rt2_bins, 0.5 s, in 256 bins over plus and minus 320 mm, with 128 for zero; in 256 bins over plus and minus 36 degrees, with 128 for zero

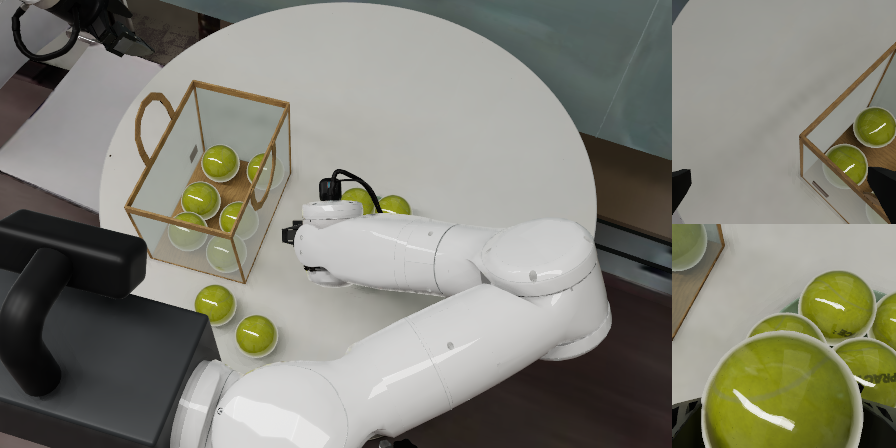R 434 -121 118, 55 17 -82, 30 -95 0, 64. L 582 239 307, 42 -42 -81, -71 -70 0, 87. Camera -200 -302 1165, 52 14 -84, 27 -96 1

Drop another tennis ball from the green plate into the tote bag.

0 135 159 163 127 127 190 200 128 128 128 128 128 128 47
